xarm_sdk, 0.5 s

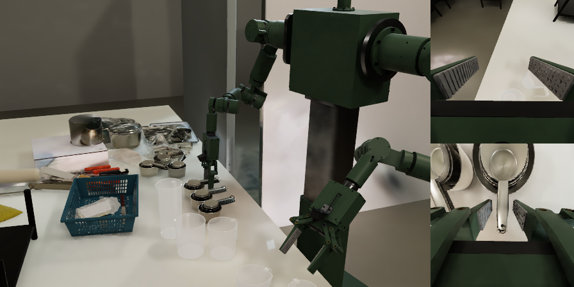R 327 -405 50, 5 -2 -100, -19 -98 1, 41. L 584 421 239, 74 2 -68, 1 -100 -1, 85. Base. Camera 1216 1089 862, -49 -80 -34, -85 53 0
right.set_servo_cartesian([326.6, -404.9, 49.8, 179.6, -2.8, -10.9])
right.set_gripper_position(410)
left.set_servo_cartesian([584.5, 421.4, 238.9, -179.1, -47.4, -0.1])
left.set_gripper_position(850)
base.move(0.0, 0.0, 0.0)

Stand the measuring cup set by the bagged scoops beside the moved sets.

right.set_servo_cartesian([326.0, -405.0, 72.0, 179.6, -2.7, -10.8])
right.set_gripper_position(423)
left.set_servo_cartesian([584.4, 421.5, 238.8, -179.0, -47.4, -0.1])
